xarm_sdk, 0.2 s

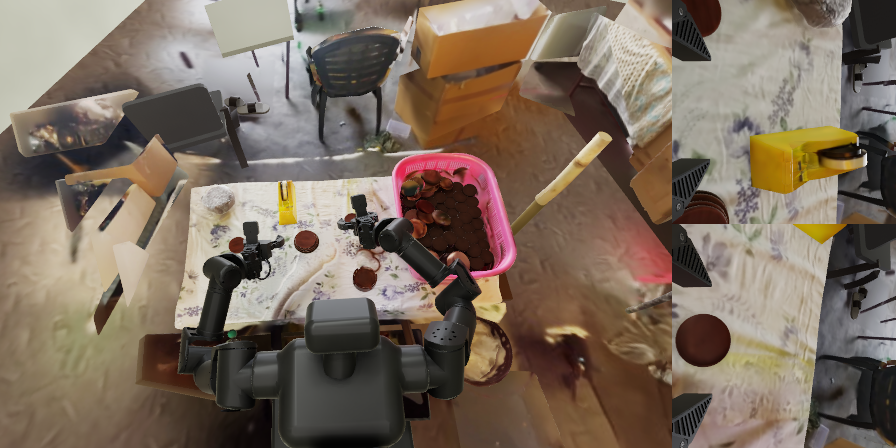R 613 -93 63, 65 15 -74, 23 -97 0, 96. L 538 248 68, 67 -1 -74, 0 -100 1, 89. Camera -116 12 1350, 48 -2 -88, -5 -100 0
right.set_servo_cartesian([612.6, -92.8, 63.3, -180.0, -42.0, 13.0])
right.set_gripper_position(759)
left.set_servo_cartesian([537.9, 247.8, 68.3, 179.2, -41.9, 0.3])
left.set_gripper_position(698)

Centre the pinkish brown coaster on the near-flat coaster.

right.set_servo_cartesian([612.6, -92.7, 63.3, -180.0, -42.1, 13.0])
right.set_gripper_position(762)
left.set_servo_cartesian([530.4, 307.1, 65.8, 179.8, -41.9, 5.9])
left.set_gripper_position(706)
